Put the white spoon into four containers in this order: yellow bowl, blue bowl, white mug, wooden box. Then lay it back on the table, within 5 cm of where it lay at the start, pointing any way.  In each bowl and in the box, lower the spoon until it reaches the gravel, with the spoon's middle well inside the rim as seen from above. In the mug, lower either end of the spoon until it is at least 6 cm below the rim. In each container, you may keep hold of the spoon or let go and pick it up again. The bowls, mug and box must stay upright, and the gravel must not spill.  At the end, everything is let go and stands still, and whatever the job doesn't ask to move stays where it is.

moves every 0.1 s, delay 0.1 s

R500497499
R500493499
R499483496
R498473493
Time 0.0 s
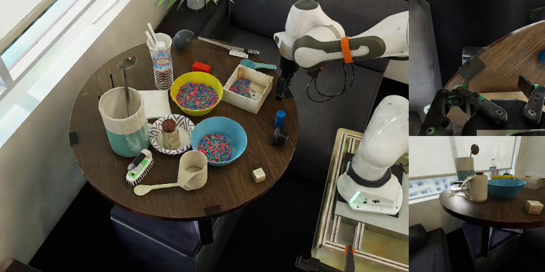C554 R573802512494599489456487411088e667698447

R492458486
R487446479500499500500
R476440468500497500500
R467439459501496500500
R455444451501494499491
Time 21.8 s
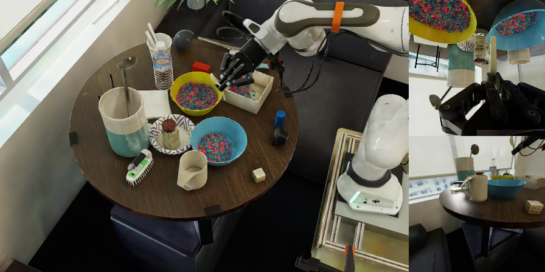C554 R518761486429556458552500414012e662696450

R544530571501506497490
R540533566501507497490
R531542553501507496490
R524548541501507496490
R515551526501507496490
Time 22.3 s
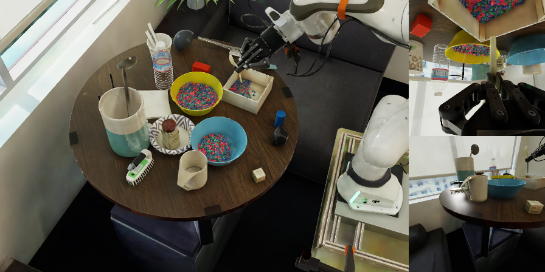C554 R533770511424556466541500409012e662696452

R507551517501507496490
R503542509501505497490
R501534506501503498490
R500522504
R499514504
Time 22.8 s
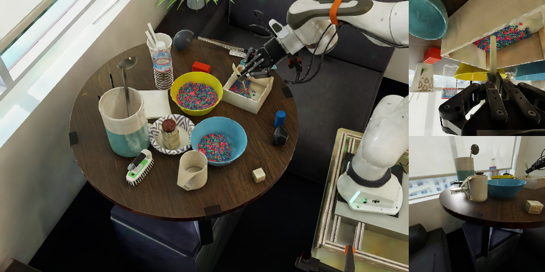C554 R536785516423557472534499406012e658695455

R499508504
R500508503
R500508503
R500508503
R500508503
R500508503
R500507503
R500507503
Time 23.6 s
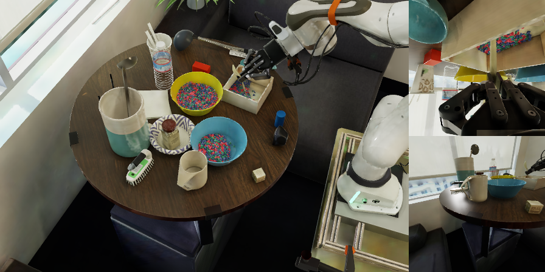C554 R536786516423557472534500406012e657695455

R500502503502499497490
R500497502502499496490
R499483501503498494490
R498469499504498493490
R491455491506497490490
R485446483507497489490
R477451470509496487490
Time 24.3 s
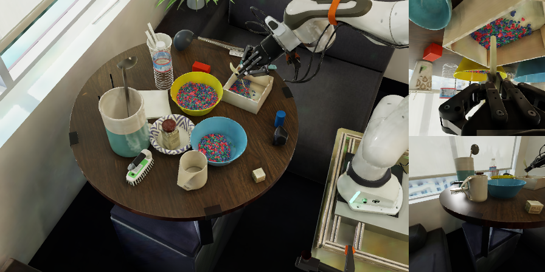C554 R533780515427563472537502407012e658695454

R472461461510496485490
R466474452512496483490
R461483448512496482490
R458487446513496482490
R455490448513496482490
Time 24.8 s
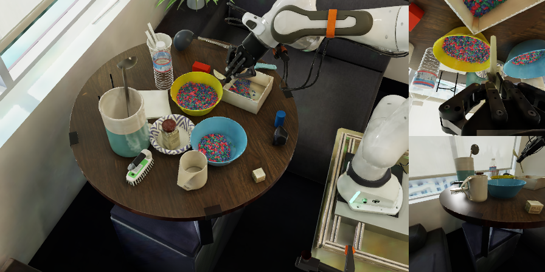C554 R521769497441577476546507411012e657695449

R452491450513497482490
R450492452513497482490
R450495452513497482490
R451497451512496481490
R452501451512496481490
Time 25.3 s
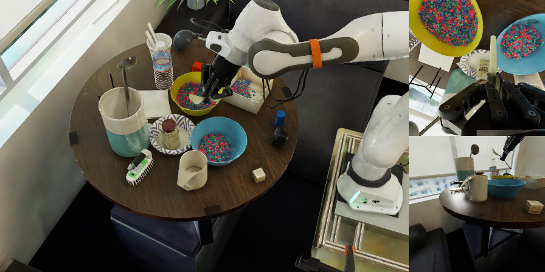C554 R504766474458590486555513418012e645694448

R452504451512497481490
R452509452512497481490
R452513453512498481490
R451515455513498481490
R450516457513499482490
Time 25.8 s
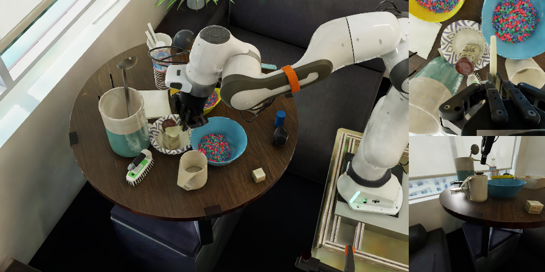C554 R489771451479598498566513426012e623696453

R449519458513499483490
R448521459513500483490
R452524465513501485490
R456527470512502487490
R465532482510504490490
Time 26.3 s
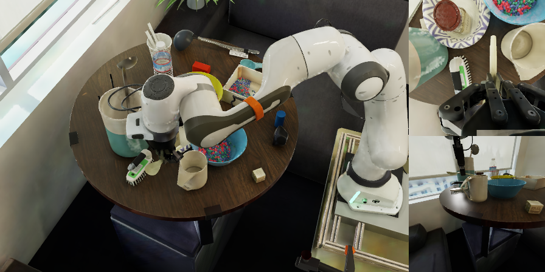C554 R476781430499599512576509435012e594709454

R473534491508505492490
R484536504507506495490
R492536513506507498490
R497529518505507499490
R498523518505507501490
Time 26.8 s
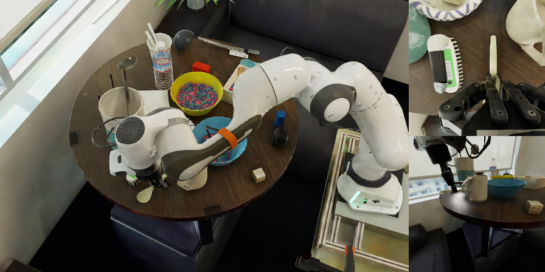C554 R470800422509598516578504437012e578724449

R499514518505506503490
R499509517505506503490
R499503517505506503490
R499504517505506503490
R499504517505506503490
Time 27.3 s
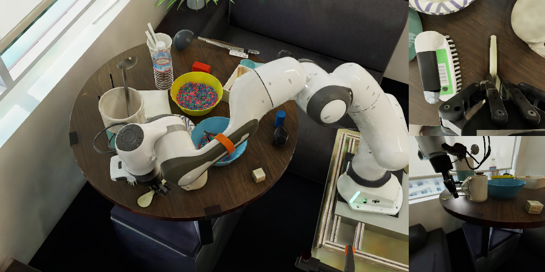C554 R469805422509598516577503436012e577725449

R500504517505505503490
R500504517505505502490
R500504517504505502490
R500503517504505502490
R500503517504505502490
R500503517504505502490
R500503517504505502490
R500497509502503501514
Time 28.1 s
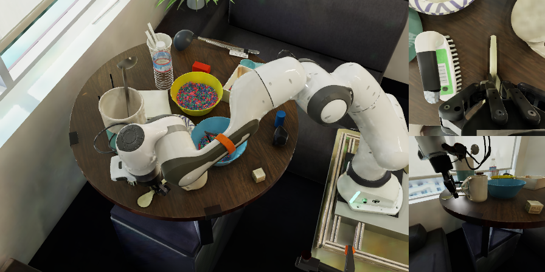C554 R469805422509598517577504436012e577725449

R500491500500500500500
R500490500
R500489501500501500495
R499486505501502500492
R498482509501503500495
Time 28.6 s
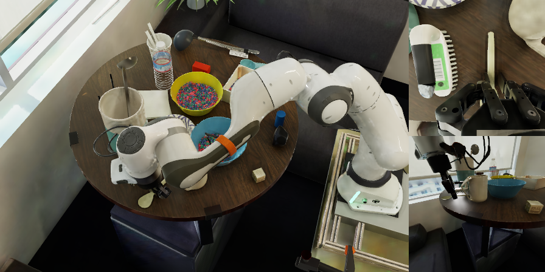C554 R470805420509598516579503438019e577725449

R498470510501503500507
R499460511501503500505
R501445511501503499509
R502434511501504499506
R503431510501504499507
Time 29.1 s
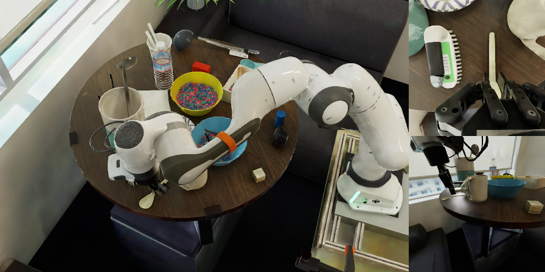C554 R468798419508598516579504439026e577725448

R504433510501504499500
R504446510501504499500
R503459511501504499500
R501475512501504499500
R500485513501504499500
